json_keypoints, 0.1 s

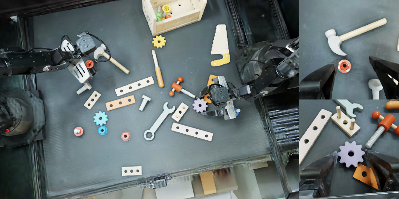R -85 -206 21, 0 75 -66, 100 1 1, 53. L 142 159 59, 22 -47 -86, -92 -38 -3, 59. Camera -191 1 862, 19 -3 -98, -20 -98 -1
{"right": {"points": [-85.0, -296.4, 100.4, -121.8, -206.5, 21.0, -49.0, -205.6, 21.7]}, "left": {"points": [116.0, 214.9, 161.9, 105.4, 143.8, 58.1, 178.4, 173.8, 60.1]}}

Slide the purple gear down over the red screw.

{"right": {"points": [-90.3, -278.4, 129.3, -120.4, -181.4, 58.1, -58.0, -183.1, 56.8]}, "left": {"points": [116.2, 215.0, 162.0, 105.6, 143.9, 58.1, 178.6, 174.0, 60.2]}}
